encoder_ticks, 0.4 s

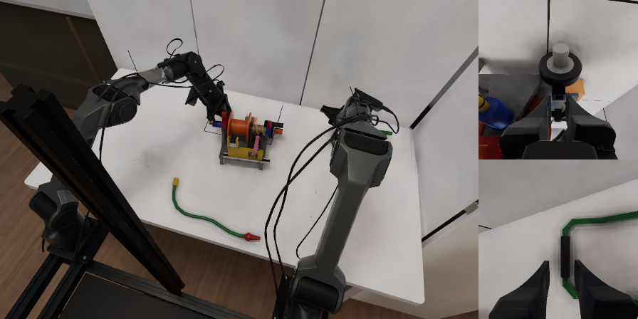R joints -4 132 -98 5 26 11, 569 -332 66, 54 1 -84, -25 -95 -17, 31. L joints -19 140 -123 -28 64 -106, 484 38 87, 7 -50 -86, 99 13 1, 18. Camera -159 -195 799, 55 16 -82, 29 -96 0
2008,3548,932,2106,2346,2168,31,1833,3645,648,1724,2779,844,18

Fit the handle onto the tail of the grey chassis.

2002,3555,930,2112,2362,2168,33,1831,3651,643,1731,2780,838,0
